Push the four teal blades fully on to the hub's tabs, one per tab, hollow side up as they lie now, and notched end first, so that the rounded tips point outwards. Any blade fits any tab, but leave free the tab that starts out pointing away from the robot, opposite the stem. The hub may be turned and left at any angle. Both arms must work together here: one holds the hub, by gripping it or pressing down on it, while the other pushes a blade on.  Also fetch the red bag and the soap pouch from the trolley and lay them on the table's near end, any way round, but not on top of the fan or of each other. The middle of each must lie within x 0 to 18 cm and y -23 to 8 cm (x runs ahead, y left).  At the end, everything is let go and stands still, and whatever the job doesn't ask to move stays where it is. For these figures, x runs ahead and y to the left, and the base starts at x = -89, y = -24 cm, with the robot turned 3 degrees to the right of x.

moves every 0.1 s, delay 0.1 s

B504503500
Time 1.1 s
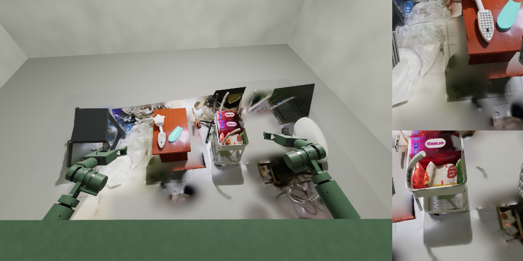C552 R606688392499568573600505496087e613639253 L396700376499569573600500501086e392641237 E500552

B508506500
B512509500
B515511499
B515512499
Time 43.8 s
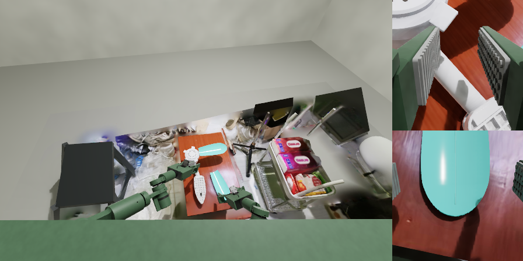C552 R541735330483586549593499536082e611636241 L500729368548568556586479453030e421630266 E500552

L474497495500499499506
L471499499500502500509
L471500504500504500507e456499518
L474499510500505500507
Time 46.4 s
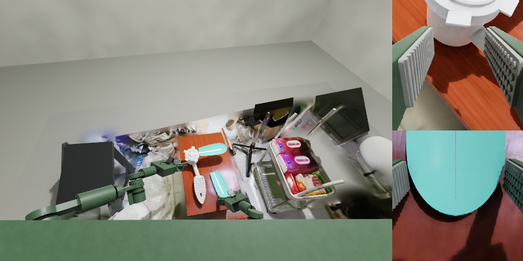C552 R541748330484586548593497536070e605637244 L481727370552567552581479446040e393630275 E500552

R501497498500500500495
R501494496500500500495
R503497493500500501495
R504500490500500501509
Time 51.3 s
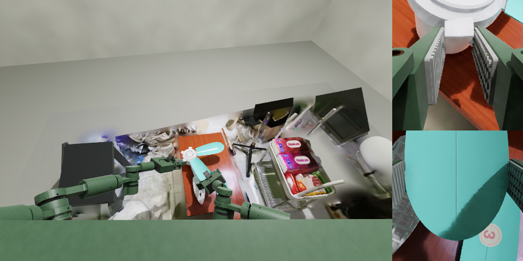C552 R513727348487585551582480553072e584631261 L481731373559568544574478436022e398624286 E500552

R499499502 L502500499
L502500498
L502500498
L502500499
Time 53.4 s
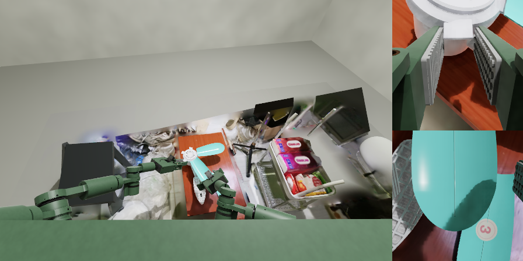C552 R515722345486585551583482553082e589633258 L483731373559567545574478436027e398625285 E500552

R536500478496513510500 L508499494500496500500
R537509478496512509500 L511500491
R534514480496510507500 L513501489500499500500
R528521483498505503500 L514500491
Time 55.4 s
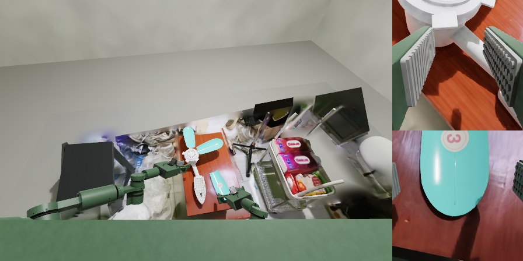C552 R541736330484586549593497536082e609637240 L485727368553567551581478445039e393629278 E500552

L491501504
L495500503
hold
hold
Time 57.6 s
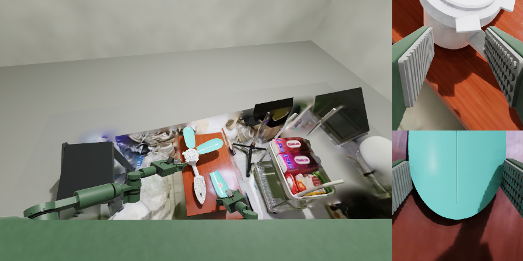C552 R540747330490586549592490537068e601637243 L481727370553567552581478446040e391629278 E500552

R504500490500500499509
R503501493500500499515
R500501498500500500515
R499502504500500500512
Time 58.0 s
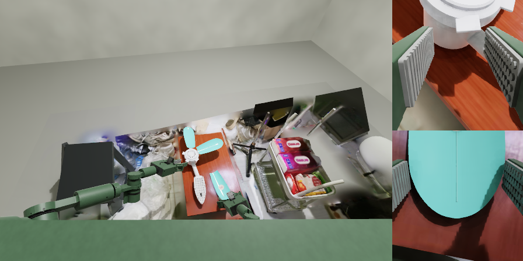C552 R542746327490586549592489537078e602637241 L481727370553567552581478446040e391629278 E500552

R497503508
R497503509
R497503508
R498502505
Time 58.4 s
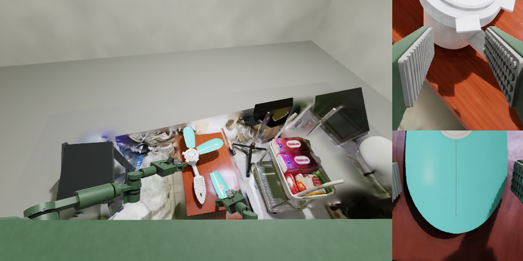C552 R541748330490586549592489537080e600637243 L481727370553567552581478446040e391629278 E500552

hold
hold
hold
R500500501501500501480 L502501501500498500500
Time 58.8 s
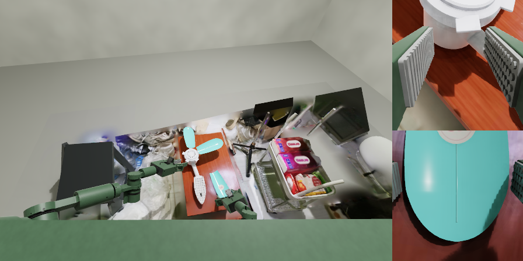C552 R540748330491586549592489537080e600637244 L481727370553567552581478446040e391629277 E500552

R500500501500500501480 L505501501
R501500500500500500485 L509502500499496500500
R501500500500500499490 L509503501500494500500
R500495499500500499490 L510506502500497500492
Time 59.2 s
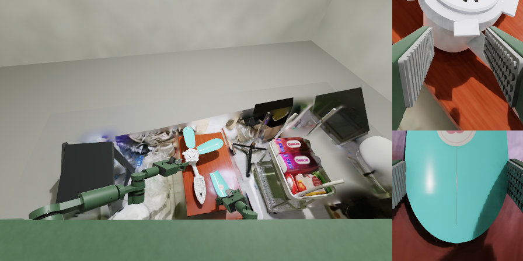C552 R540748331490586550592489537072e600637244 L483728371550568555584479450040e396630276 E500552

R500490500500499500490 L509509504499499500492
R498481503500497500490 L506504505500500499480
R495471506501495499490 L504502503500500499487
R488469513503489499490 L501502501500500500484
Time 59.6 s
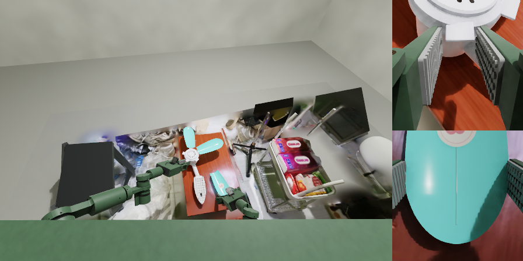C552 R539741332489586550591489540072e603637244 L486730373549567555585478451024e404631274 E500552

R482470520503485499490 L501501500500500500489
R478478526504483498490 L500501499500500500488
R474484531505481497490 L499501498500500500488
R479489526503485498490 L497501497
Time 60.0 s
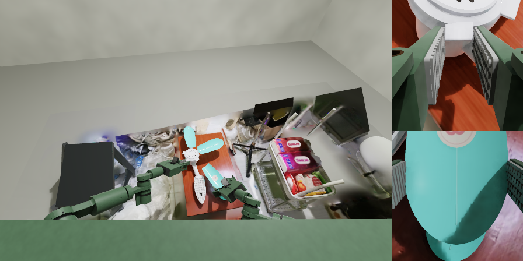C552 R531730341479584550578484560072e606635252 L487730373549567555585478451022e406631273 E500552

R482492522502490499490 L497501497
R489496514502496499490 L497501496500499500490
R494499507 L497501496
R497500502e501497510 L498502497
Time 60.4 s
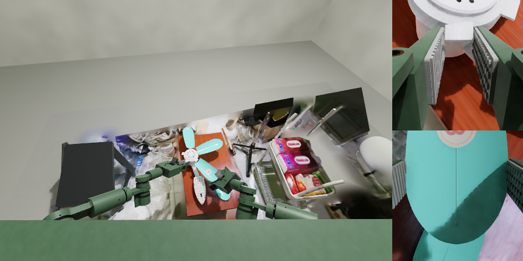C552 R524727349474583550570480568072e604633260 L486730372549567556585478452022e404631272 E500552

Re505496510 L498502498
L499501498
hold
hold
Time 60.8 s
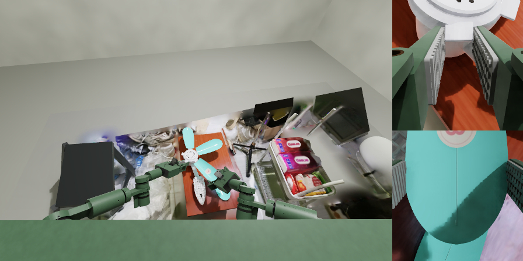C552 R523727349474583550570480568072e604632263 L485730371549567556585478452022e403632272 E500552

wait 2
R498497502499500498508
R496494504499500497500
R494495505
R495499505
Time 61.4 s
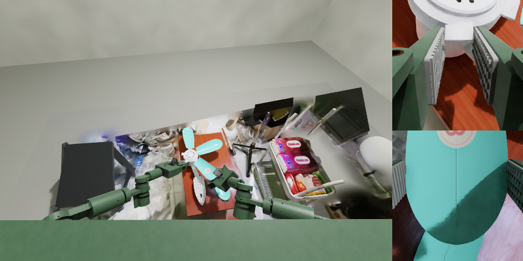C552 R523726350476584549570479568072e603631265 L485730371549567556585478452022e403632272 E500552

R496501506500498500500
R496501506e499495511
R496501505e499495511
R496502505501498500500
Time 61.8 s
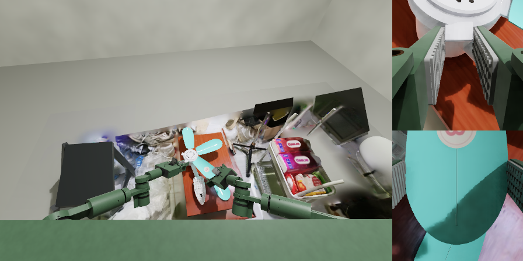C552 R521727352476584549569480569072e601630268 L485730371549567556585478452022e403632272 E500552

R496501505501498500508
R497502504
R497500503
R498498501
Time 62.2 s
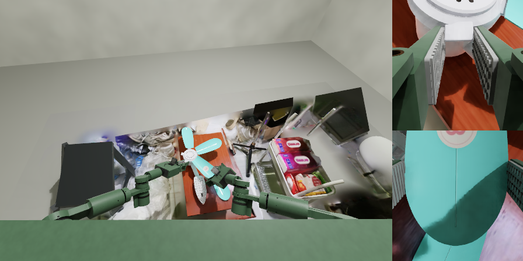C552 R521728353476584549568479570073e600629270 L485730372549567556585478453022e403632272 E500552

R498498501
R498499501
R498499501
R498499501
R498499501
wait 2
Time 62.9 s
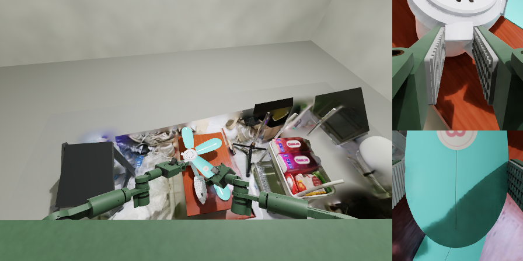C552 R520727354475584549568479570073e600629270 L485730372549567556585478453022e403632272 E500552

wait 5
R499499500
R500499500500500500514
R500499499
R501497498500500500507 L500501499500500501507
R503494497
R506488494e515499502 L502501498500499500514
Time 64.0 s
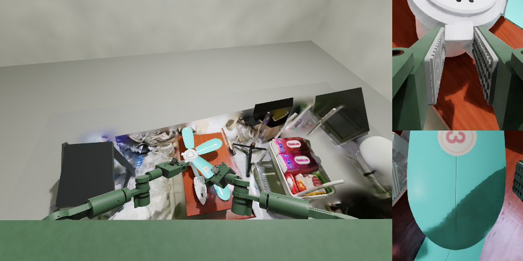C552 R520725353475584549568479570082e602630269 L485730371548567556585478452022e403632271 E500552

R509483491499502501500e519499500 L503501498500499500510
R513490489498510503500 L507500496499499500508
R514498486496516505500 L510499495500498500500
R515502483495518505500 L514499493500498499500
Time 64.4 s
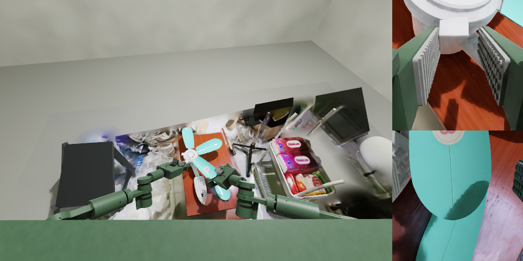C552 R525721349478584549576483563082e607630267 L487731370547568557586479454030e405632270 E500552

R516503482495520505500 L516500492499498499500
R514506483495517505500 L516500494
R513510485496514504500 L516500495500498500500
R513519486498507502500 L516499498
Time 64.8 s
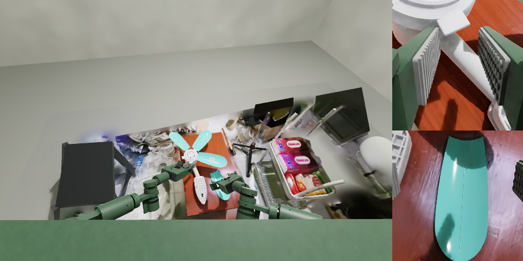C552 R532723342485586548591493540082e607633259 L493731367546568558587478456030e413632266 E500552

R512526486 L518499499
R512525488 L517499502500498500500
R510523490 L517499504e526493503
R507516494e502507492 L509494500e499508495
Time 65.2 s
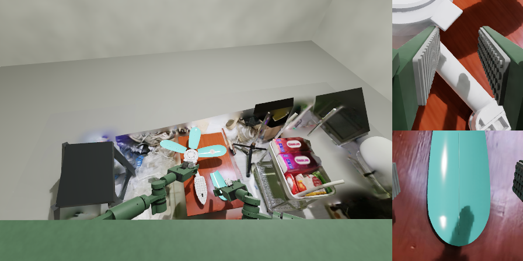C552 R537733337486587548593495537082e608635254 L500731367544568559588479458030e424630264 E500552

R504511496 L497491495
R501505498 L485496489500500500507e470516485
L473499492500500500507e467514487
L471500499500503500508
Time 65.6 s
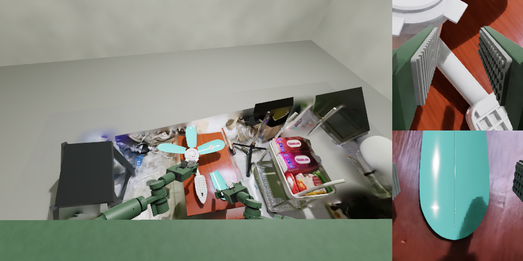C552 R539735334486587548592495538082e611635251 L497726364543568560589479460033e417633260 E500552

L472500504500507500506
L475499509500509500506
L477500511500509500505
L483499510501506500500
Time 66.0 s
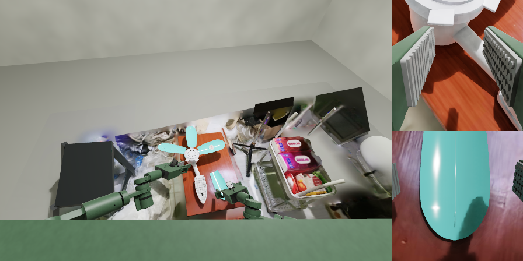C552 R539735334485587548592495538082e611635251 L486726365550568554584477451039e399633266 E500552

L489499507501504501500
L495500503
L499500502
hold
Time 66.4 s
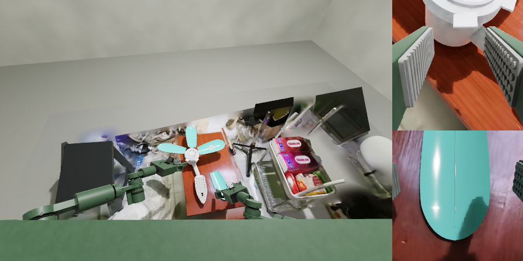C552 R539735334485587548592495538082e610635251 L482726367552568552582479446040e392630272 E500552

hold
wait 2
R500505500
R500509499
R501515499
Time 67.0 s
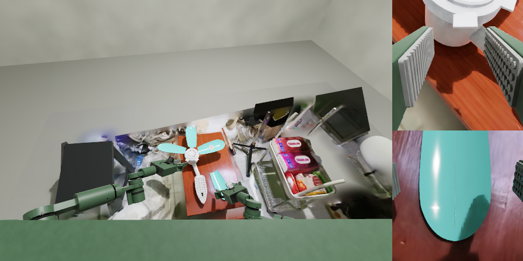C552 R539736334485587548592495538082e610635251 L482726368552568552582479447040e393630272 E500552

R501521499
R501521500
R501520500
R500513500
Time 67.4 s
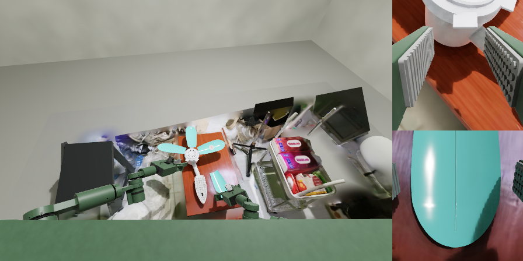C552 R540746334485587548592495538082e607635251 L482726368552568552582478447040e393630272 E500552

R500506500
R500502500
hold
hold
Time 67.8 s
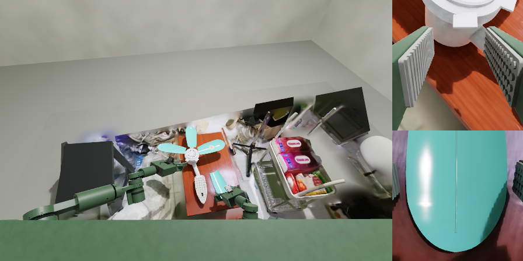C552 R540747334485587548592495538082e605635252 L482726368552568552582478447040e393630272 E500552

hold
R500501500501499500478 L502500501
R500501500501499500478 L504501502
R501501499500500500485 L507503504500501500500
R501500499499500500490 L509504506
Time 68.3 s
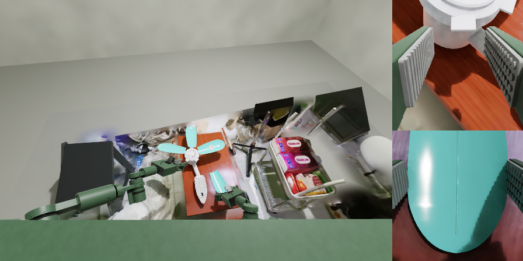C552 R539747334485586549592494539071e605635252 L484727368552568552582478446040e396629273 E500552

R500496499499500500490 L509505507500501500492
R500493500500500499490 L508507506500501500492
R498483501501499499490 L505505504500500500481
R495473502501497500490 L503502503500500500487
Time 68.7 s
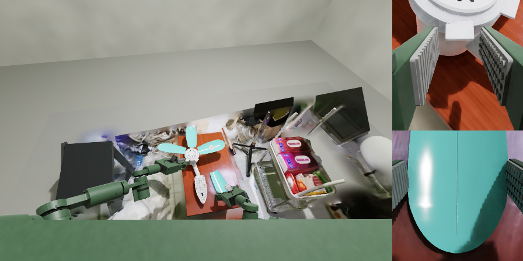C552 R539744334486586548592494539071e606635252 L487729371553568551581478446029e401628276 E500552

R487468505501494499490 L501501501500501500484
R480464508502492498490 L500501500500500500488
R469471512502489497490 L498501500500500500488
R461479515503486496490 L498501498500501500488
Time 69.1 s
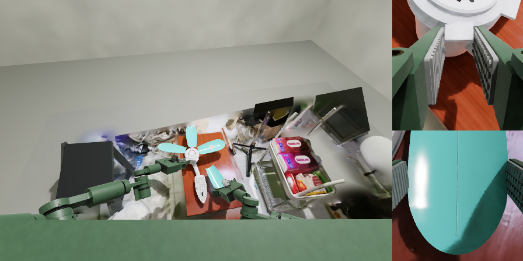C552 R532730336483586548587490549071e608634255 L487729371553568551581478445022e403628276 E500552

R467485516503489497490 L496501497
R476492515502493498490 L495501496500502500490
R486496511501497499490 L494501496
R494499506 L493501497500501500490
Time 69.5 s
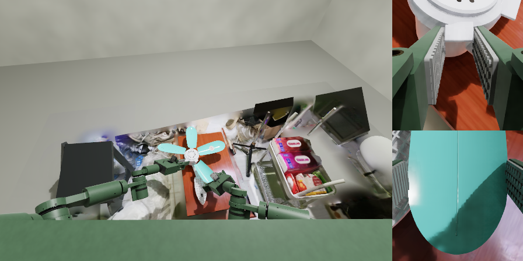C552 R520725342479585548579485560071e601632263 L486729370554567550580478444022e400627277 E500552

R498500503 L496501497
L497501498
L499501499
hold
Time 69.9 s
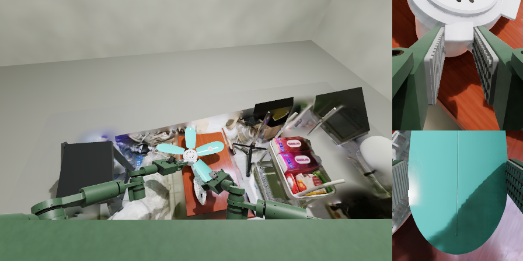C552 R519725344479585548579485560071e599631264 L484729369555567550579478443022e397628277 E500552

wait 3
R498496501497499500508
R497492502495498499500
R496494504
R496498505
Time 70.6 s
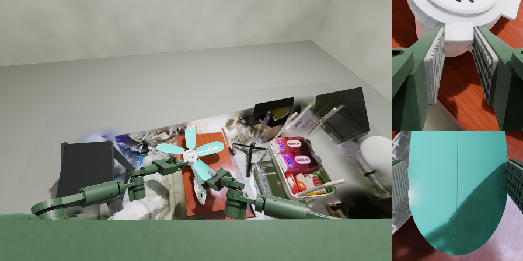C552 R518723344480587544577487562071e599630267 L484729369555567550579477443022e397628277 E500552

R496500505
R496501505
R496501506500499500500
R497501506
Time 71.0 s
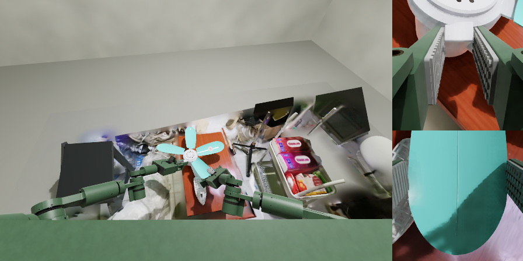C552 R516723346479587544577487562071e597629269 L484729369555567550579477443022e397628277 E500552

R497501506500498500500
R496502505
R497502504
R496502504501498500500
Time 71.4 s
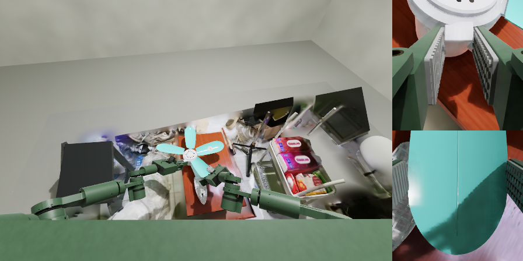C552 R516724348479588543576487563072e595628270 L484729370555567550579477444022e397627277 E500552

R497501503
R498499501500499500508 L501501498
R498498501 L501501498
R498498501 L501501498
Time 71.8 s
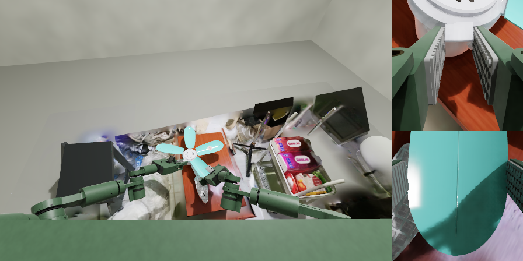C552 R515725349479588543575487564072e595628271 L484729370554567550580477444022e397627277 E500552

R498499501 L501501498
R498499501 L501501498
R498499501 L501501498
R498499501 L501501498
R498498501 L501501498
R498498501 L501501499
R499499501 L501501499
L501500498
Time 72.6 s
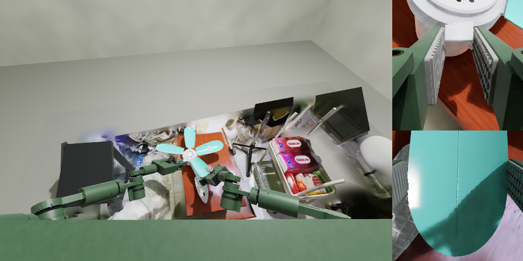C552 R515725349479588543575487564072e594628271 L483729370555567550580477444022e397627277 E500552

R498499501 L501500498
R498499501 L501501498
L502501499
L502501499
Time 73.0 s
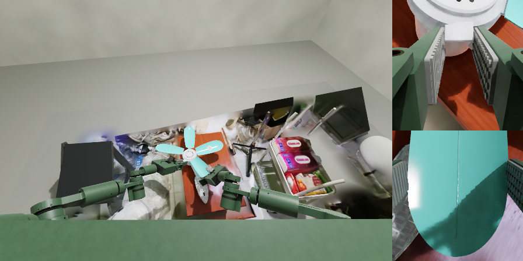C552 R515725349479588543575487564072e594628271 L483729370554567550580477444022e397628276 E500552

L501501498
L501501498
L501501498
R499499500
hold
R499499500501500500514
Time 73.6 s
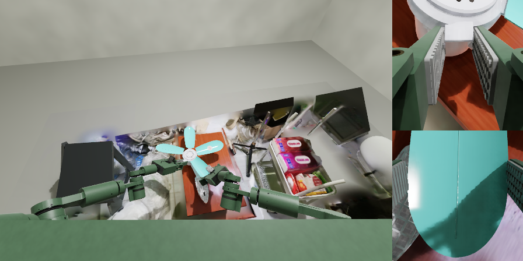C552 R515725349479588543575487564072e595628271 L484729370554567550580477444022e397628277 E500552

R500499499
R501496497500500500507
R503493496
R510485493 L500500500500501501490
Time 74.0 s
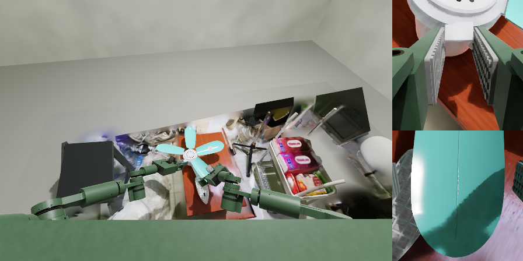C552 R515722348478587544575486564082e598628270 L484729369555567550579477443022e397627277 E500552

R517479491
R533480490 L500500501501502500490
R548481489 L500500501501503500490
R555487492498504500500 L499501501500504500490
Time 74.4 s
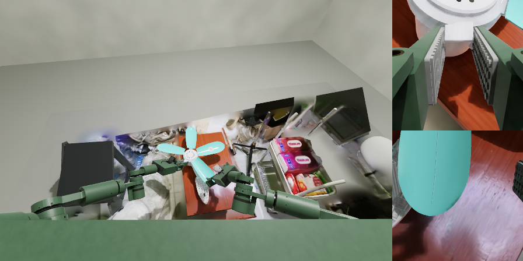C552 R526714345478587544575486565082e609629267 L484729369556567549578478441022e397627278 E500552

R557493494496508500500 L499501501500505500490
R557497496495510500500 L499500502500503501505
R559501498495511501500 L499500501500502501500
R560502499495512501495 L498501502500500500514
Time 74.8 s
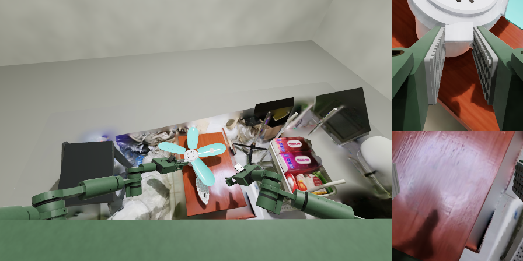C552 R552711343483590541583490555082e626628262 L485729369558567545574478437022e397624282 E500552

R561502498494512500495 L497502503500498500511
R560501498494512500495e530488494 L494503504500496500508
R560501499494512500500 L493503506500495500500
R561501499494512500500 L489498503500496500500
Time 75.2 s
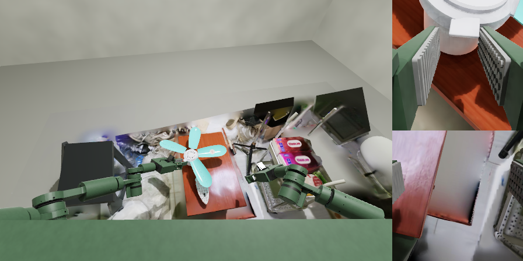C552 R578711342490593535592495540077e640623258 L482730371556568548577478440031e396625281 E500552

R561501499495512500500 L486492500500497499500
R560501499495512500500 L483486492
R560502498494512500500 L482480485
R560501499494511500495 L482480484
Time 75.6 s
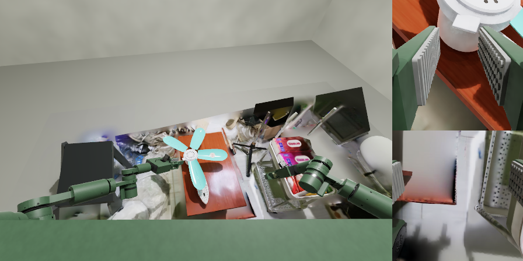C552 R605712341495596528598499522077e650618255 L476725369555567550579478443031e387626277 E500552

R560500499494511500495 L483482486
R555500500495511500495 L488488490
R549501500496510500500 L492493494e486495500
R534501499497507500500 L497496498
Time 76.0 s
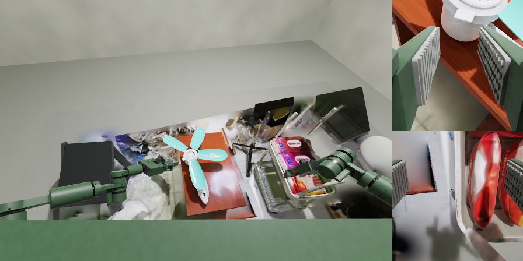C552 R630712341499598520600500506072e656612255 L470719364555567550579478443031e373624275 E500552

R521500500498504499500e508490504 L499498501
R510500500e506492504
R503499500
hold
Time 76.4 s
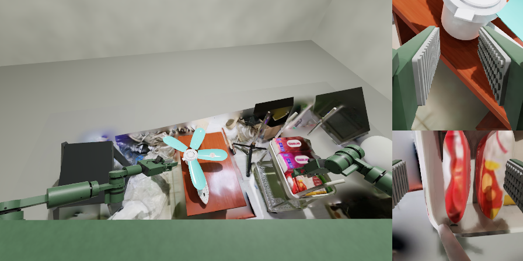C552 R638712341500598517600499500072e659609256 L469718363555567550579478443031e372623275 E500552

hold
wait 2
R500503500500500500495 L503500494500502501500
R500506500499500500495 L507500488501504502500
R500511499498500500490 L513499475501507503495
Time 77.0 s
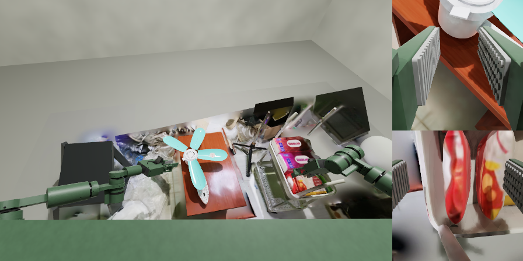C552 R638714341501599517600499500067e658609257 L471718361555568548578479441031e371623274 E500552

R500514499498500501494 L519499462501509504495
R500519498497500501486e496499511 L523499453501511505491
R500523497496500500490e493500515 L526498447501514506495
R502521498496500499485 L529499447501514506491
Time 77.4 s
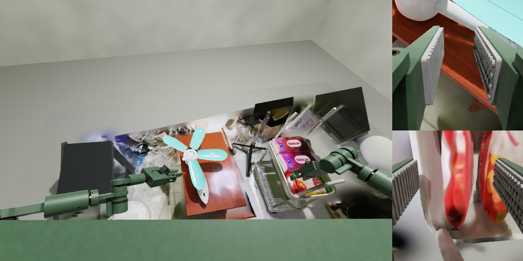C552 R638722340500599512600500500049e655610261 L481717341557572540567487427021e372627269 E500552

R500521499497500500493 L531500450501513506494
R499521500498500500495 L537504457501513505492
R499520500 L542508463502513505500e535516483
R499517500e496499507 L548512472502512505495e546514489
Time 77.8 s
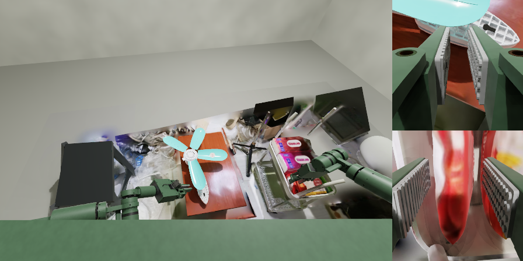C552 R638730339500600509600500500041e651612264 L494718324557576531553494416013e380632263 E500552

R499516499e498497507 L552515478501512505500
R502512500 L548513484501510505500
R500510500 L543512488501509504500e549500499
R500507500 L531508491501507502500
